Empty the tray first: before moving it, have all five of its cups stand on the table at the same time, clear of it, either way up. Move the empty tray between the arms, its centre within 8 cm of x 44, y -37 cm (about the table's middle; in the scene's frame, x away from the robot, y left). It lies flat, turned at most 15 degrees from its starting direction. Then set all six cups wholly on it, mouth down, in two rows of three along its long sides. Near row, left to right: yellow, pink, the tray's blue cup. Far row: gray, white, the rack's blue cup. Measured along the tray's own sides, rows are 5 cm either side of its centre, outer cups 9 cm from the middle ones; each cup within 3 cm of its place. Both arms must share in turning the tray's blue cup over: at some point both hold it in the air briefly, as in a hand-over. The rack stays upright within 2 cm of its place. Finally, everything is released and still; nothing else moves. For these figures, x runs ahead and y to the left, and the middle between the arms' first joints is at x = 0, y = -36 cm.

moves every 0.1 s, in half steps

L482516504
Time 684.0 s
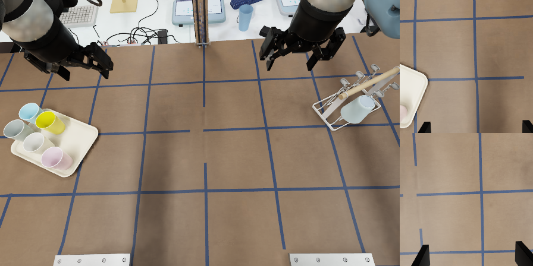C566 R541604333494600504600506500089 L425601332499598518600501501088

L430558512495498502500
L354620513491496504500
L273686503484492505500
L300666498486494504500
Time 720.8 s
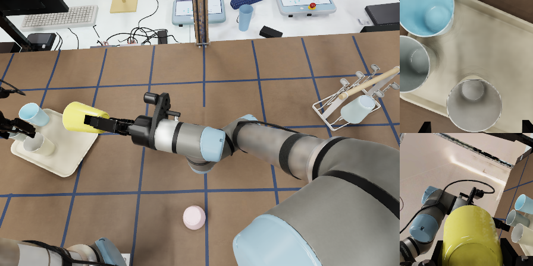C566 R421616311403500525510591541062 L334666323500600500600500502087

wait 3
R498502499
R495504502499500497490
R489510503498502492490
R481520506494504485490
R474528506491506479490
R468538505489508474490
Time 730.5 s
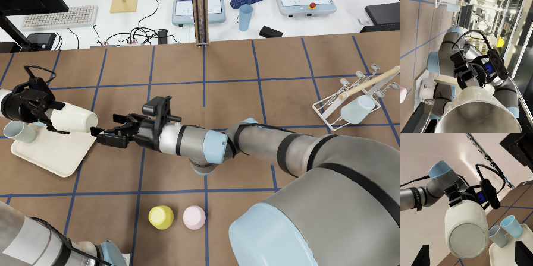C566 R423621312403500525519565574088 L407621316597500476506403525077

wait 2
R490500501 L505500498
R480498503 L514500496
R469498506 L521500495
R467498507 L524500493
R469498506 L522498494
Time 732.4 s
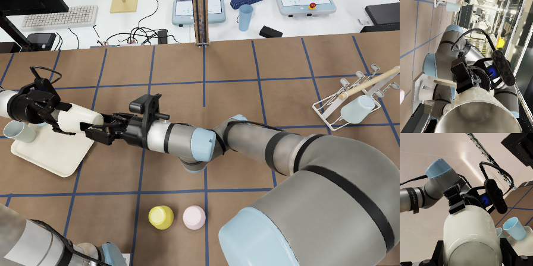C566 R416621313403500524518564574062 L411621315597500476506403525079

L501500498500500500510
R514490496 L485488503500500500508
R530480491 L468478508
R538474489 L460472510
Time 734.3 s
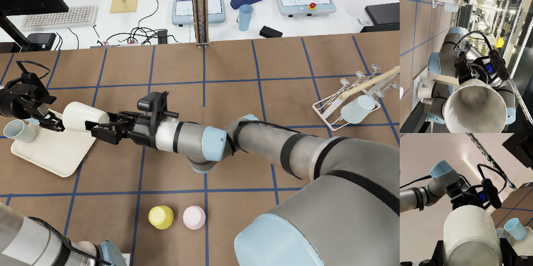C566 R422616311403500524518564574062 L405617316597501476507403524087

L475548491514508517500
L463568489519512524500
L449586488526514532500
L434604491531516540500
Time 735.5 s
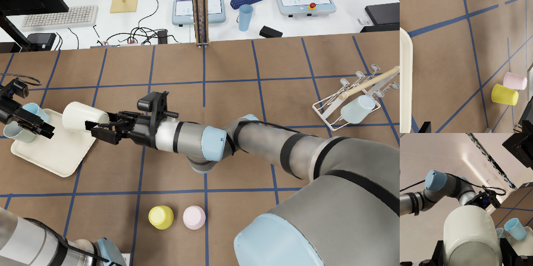C566 R422617311403500524518564574062 L369657320570566471564425483087

L289584565536504584500
L285564567535500583500
L288542566533496582500
L294522565530494578500
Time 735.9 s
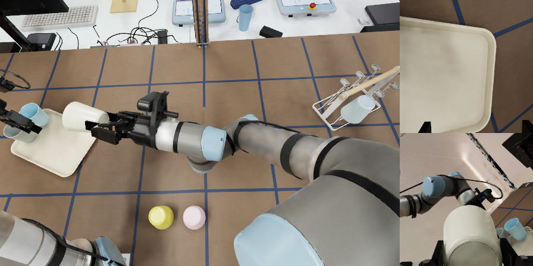C566 R422617311403500524518564574062 L344666327542589482585454473087

L305506560529492573500
L322492555527490567500
L343482546525490559500
L365476538521490550500
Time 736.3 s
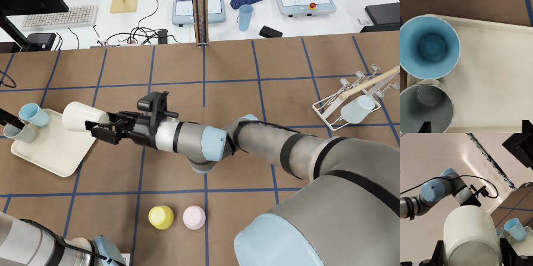C566 R422617311403500524518564574062 L322667334516599493595483473087

L393474528516492541500
L423478520511494529500
L452484513507496520500
L474488506505496512500
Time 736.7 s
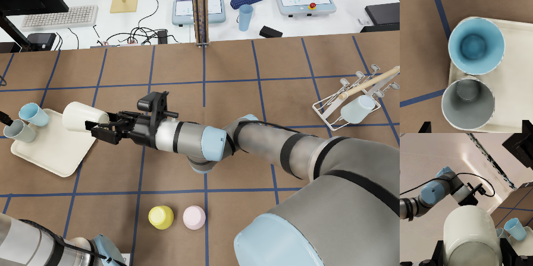C566 R422617311403500524518564574062 L311665337502600499597498475087

L487492502503498506500
L495494502
L497496501
hold
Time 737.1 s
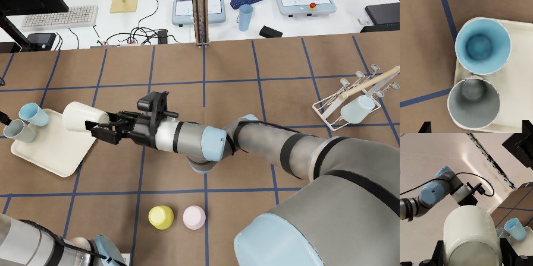C566 R422617311403500524518564574062 L310664337500600500597500476087

hold
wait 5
R500502504498502499490
R501506514494504499490
R505512532486508497490
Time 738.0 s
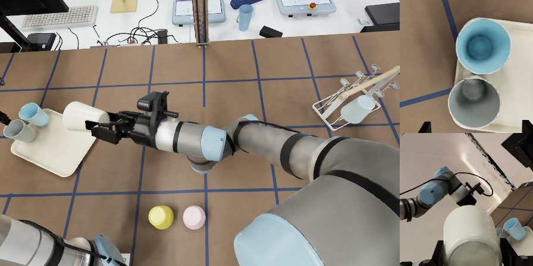C566 R422617312403500525519565574062 L310664337500600500597500476087

R509518555476512494490
R514526578466518491490
R520536600457524488490
R530546617447530485490
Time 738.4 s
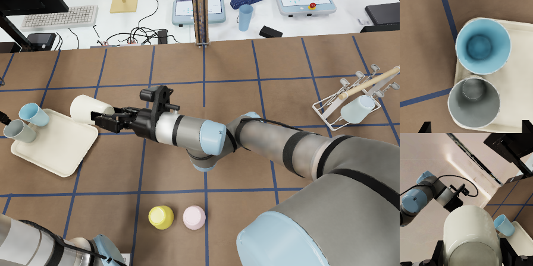C566 R423620320405507530526573563062 L310664337500600500597500476087

R540558631438534484490
R552570642433540481490
R565582647426544480490
R580592649421550477490
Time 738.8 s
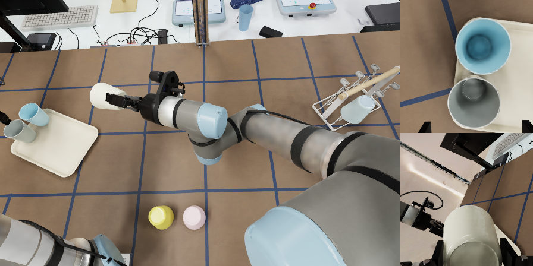C566 R429629337412525540540585536062 L310664337500600500597500476087

R596602646417554477490
R612612637416560475490
R628618625414562474490
R642620607413566471490
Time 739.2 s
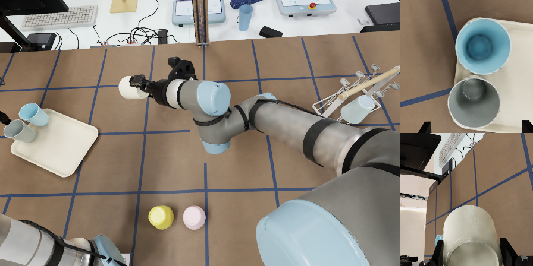C566 R441642354426549547552585494062 L310664337500600500597500476087

R656620590414568469490
R667618571417570468490
R675612550418570467490
R681604528423568465490
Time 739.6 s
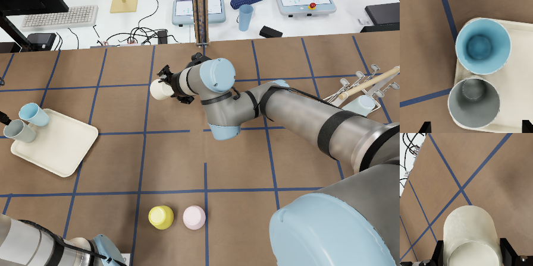C566 R460657363448574543554567450062 L310664337500600500597500476087

R684592509426566464490
R683580491431564464490
R679568477434562462490
R674554465441558463490
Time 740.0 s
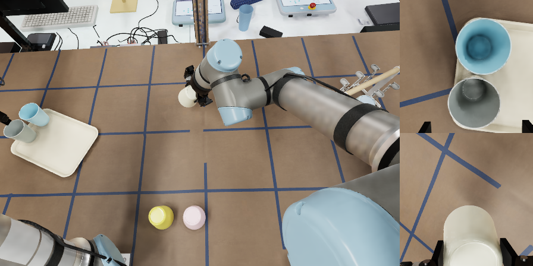C566 R482668363470591529545540420062 L310664337500600500597500476087

R663542457445554463490
R651530453450548466490
R637520450456542467490
R620512452463536471490
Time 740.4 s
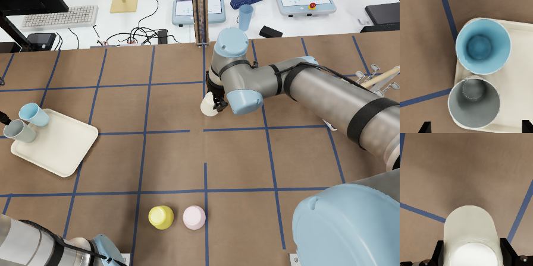C566 R501673358489599512531515406062 L310664337500600500597500476087

R602504455470530476490
R579500464477524480490
R557498474483518486490
R536496483490512490490
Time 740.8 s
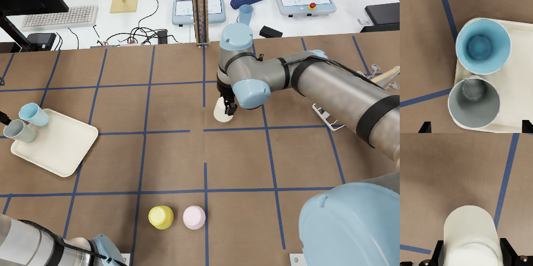C566 R511674353498600502521502402062 L310664337500600500597500476087

R521496491494506494490
R511496497
R505496498
R504496502
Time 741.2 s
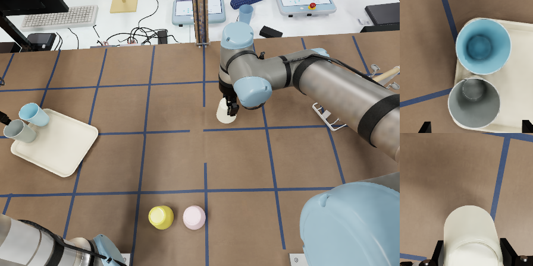C566 R513674352500600500519500402062 L310664337500600500597500476087

R502496501
R501496503
hold
hold
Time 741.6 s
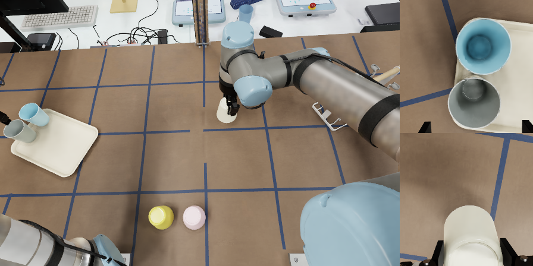C566 R513673352500600500519500402062 L310664337500600500597500476087

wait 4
R501508498 L500512500
R503514499 L502522501
R503520499 L502532501
R503526499 L503542499
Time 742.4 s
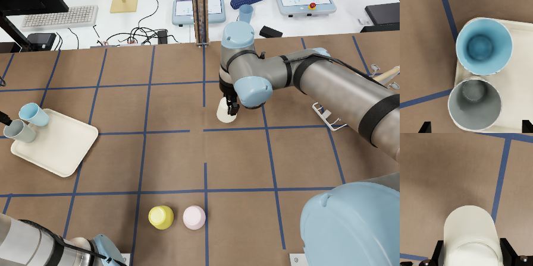C566 R513674353500600500519500402062 L310665338500600500597500476087

R503530499 L503546499
R501530498 L503548499
R501532498 L504548500
R501532498 L504548500
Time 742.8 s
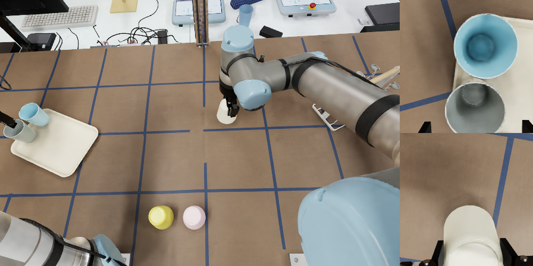C566 R513677353500600500519500402062 L310671338500600500597500476087

R501532498 L504548500
R501532498 L504548500
R501532498 L504546502
R501530498 L502542501
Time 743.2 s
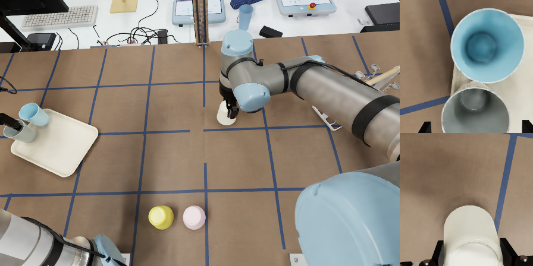C566 R513680353500600500519500402062 L310676338500600500597500476087

R501528498 L502540501
R501524498 L503538499
R499520497 L503536499
R500518496 L503536499
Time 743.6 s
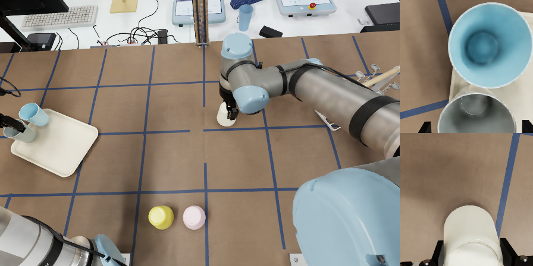C566 R513682353500600500519500402061 L310680338500600500597500476087

R500516496 L503532499
R500516496 L503530499
R501512498500500500527 L503522499500500500460
R501510498500500500527 L503516499500500500460
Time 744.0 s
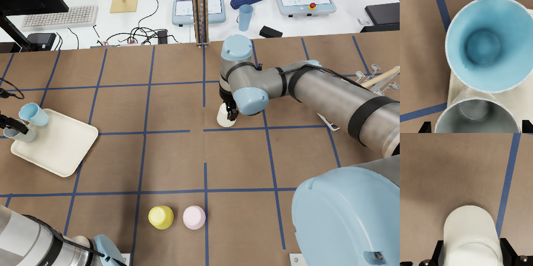C566 R513683353500600500519500402061 L310684338500600500597500476087

R501508498500500500527 L503510499500500500460
R501506498500500500527 L502506501
R499506497498500499521 L503506499498500499460
R499506497498500499505 L503504499498500499460
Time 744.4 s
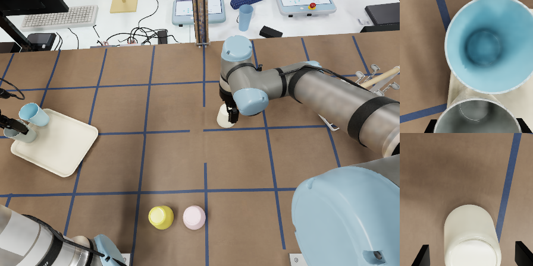C566 R513684353500600500519500402088 L310684338500600500597500476077

R499476497 L503476499498500499460
R496446498 L504448500
R468414487503500515500 L533418493496500486490
R440388476509500530500 L559390489494500474490
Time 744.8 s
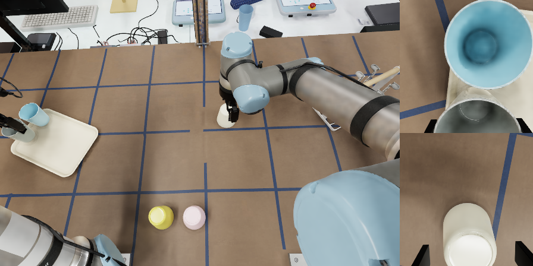C566 R513679352499600500519500402088 L311680337502600499597498476077

R409384462512500545500 L592386482491500458490
R388388450514500553500 L616388475488500448490
R375392445516500559500 L632392472486500442490
R370396442517500561500 L638396468485500439490
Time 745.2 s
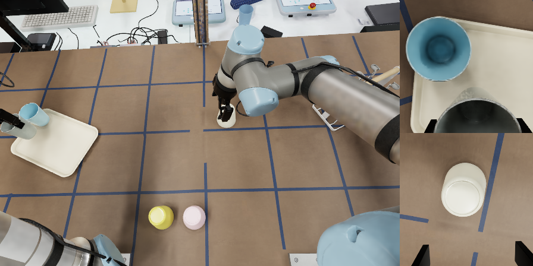C566 R500667347479598505518509402088 L324667335521598494595478476077

R364396439517500564500 L644396467484500437490
R364398439516500566500 L644398467484500437490
R363396439516500566500 L645398468485498435490
R364396437516500566500 L645398468485498435490
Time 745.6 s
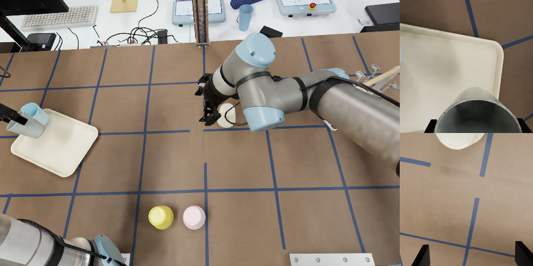C566 R484655340454588512513520403088 L341655330546588488585452479077

R364396437516500566500 L645398468484498434490
R365396438516498566500 L645398468484500434490
R366396436516498566500 L645398468484500434490
R366396436517498564500 L644400470484500434490
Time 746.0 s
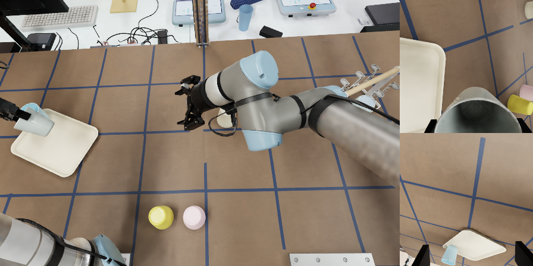C566 R468643333432571517506529405088 L358643326568571483569429483077

R367396434517498564500 L644400470483500436490
R367398434517498564500 L644400470483500436490
R368400432516498566500 L644400470483500436490
R368400432516498566500 L643400469484500434490
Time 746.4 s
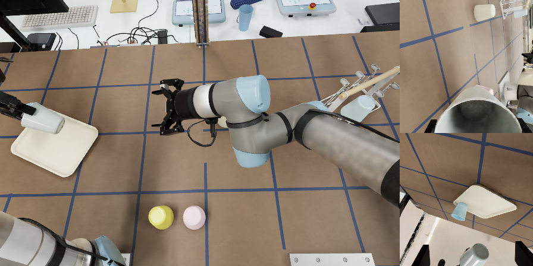C566 R451631326415549522497537407088 L376631322585549478547413488077

R369402431516498566500 L642400470484500434490
R369402431516498566500 L642400470484498434490
R373402433516498563500 L637404470484498437490
R376404435516498563500 L634406471483498439490
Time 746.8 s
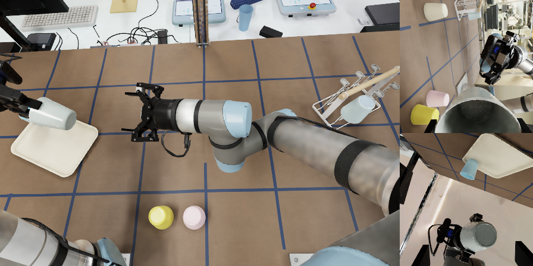C566 R436620319406523524487541410088 L393619319594523476522403494077

R396420443512498552500 L614422476487500449490
R414434453510498544500 L593436480489500458490
R443454467507498529500 L562456486493500471490
R464470478504500518500 L539474492494500481490
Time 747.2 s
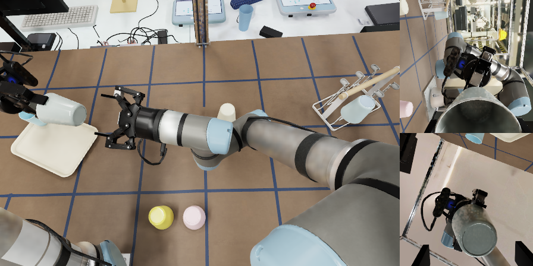C566 R425612313403504524479542412088 L404611316597504476503400499077

R482482488503500511500 L523486496497500489490
R490490492 L512494500
R495494497 L507498499
R496496498
